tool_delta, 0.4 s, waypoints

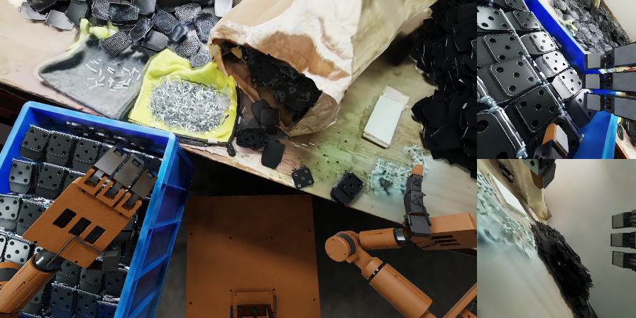R 499 533 58, 0 38 93, -100 -1 0, 114, tips -129 -30 147, -227 -163 110, -204 -195 108, -177 -221 95. L -256 552 6, -26 94 21, -8 -24 97, 61, tips -130 57 131, -155 126 129, -130 154 128, -104 177 117. Camera 636, 1 98 17, 100 -1 0

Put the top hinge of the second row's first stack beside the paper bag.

R500500500i501500501m501501501r500500500 L489537501499501499499t500501499i500500500m500500500r501499500
